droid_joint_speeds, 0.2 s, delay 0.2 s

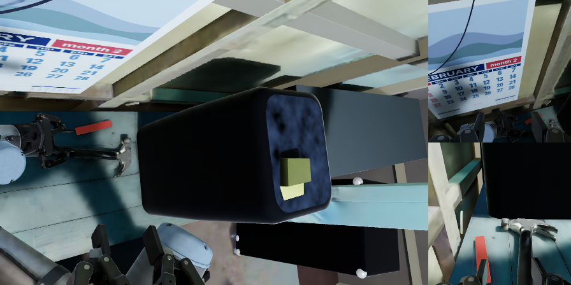R joints -43 -127 -87 -112 47 155, 556 -85 101, 8 -91 -40, -100 -8 0, 51. L joints -86 -63 -74 -85 80 9, 375 52 708, 73 -13 -67, -18 -98 -1, 54. Camera 429 209 1044, 10 -64 -76, -7 -76 64

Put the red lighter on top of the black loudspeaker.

[-0.14, 0.06, -0.29, 0.69, -0.13, -0.49, 0.42, 0.00, 0.00, 0.00, 0.00, 0.00, 0.00, 0.38]
